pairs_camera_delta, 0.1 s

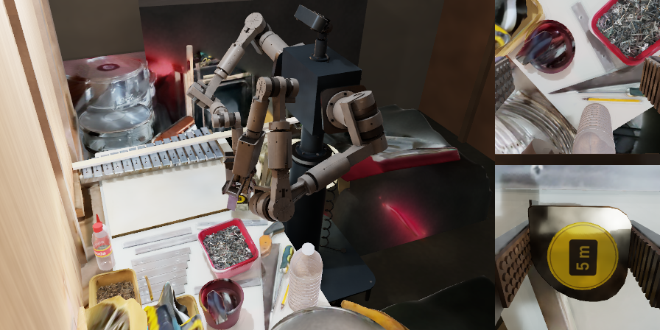R -28 138 1650, 2 91 42, -100 6 -7, 57. L -27 95 1199, -20 85 48, 33 -41 85, 81. Camera 1103, 0 -83 -56

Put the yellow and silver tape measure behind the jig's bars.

R: position x=-2 y=-3 z=-2 rotation rx=-0.3 ry=-0.3 rz=-0.1 grip=-12 | L: position x=+0 y=+0 z=+0
